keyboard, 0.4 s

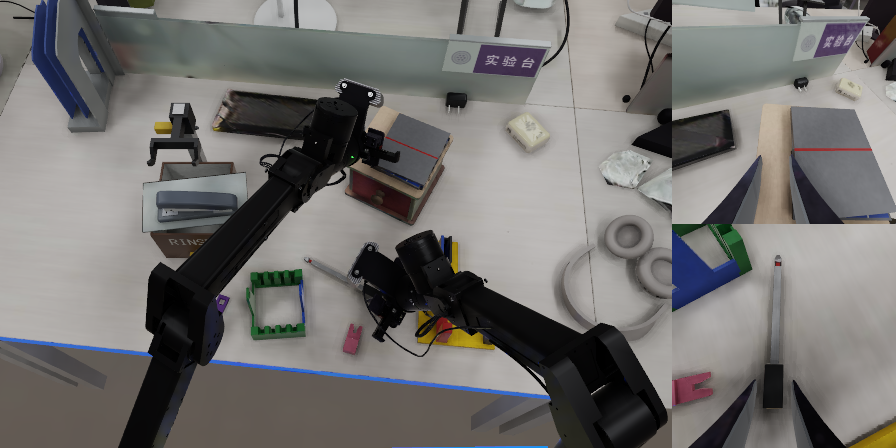R 65 934 327, -48 83 28, 51 1 86, 33. L 52 804 575, 46 56 70, 88 -14 -46, 26. Camera 953, -1 90 44, 100 1 0

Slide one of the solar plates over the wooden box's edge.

R> d18 r44 w1 i5 q3 L> r1 s1 x1
